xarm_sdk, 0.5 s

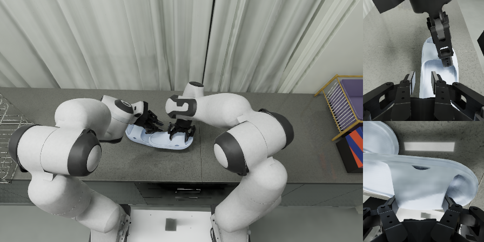R 369 -38 135, -37 24 -90, 0 -97 -26, 68. L 420 59 174, 1 -75 -67, -100 -4 3, 28. Camera -149 -36 1182, 51 -2 -86, -1 -100 1
right.set_servo_cartesian([368.8, -37.8, 134.8, -163.9, 21.0, 6.0])
right.set_gripper_position(685)
left.set_servo_cartesian([420.4, 58.6, 174.5, 177.4, -48.2, -85.8])
left.set_gripper_position(276)

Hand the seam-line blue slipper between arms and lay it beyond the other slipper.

right.set_servo_cartesian([368.9, -38.7, 134.3, -164.0, 21.1, 5.9])
right.set_gripper_position(292)
left.set_servo_cartesian([421.2, 54.0, 168.9, 177.3, -48.1, -85.8])
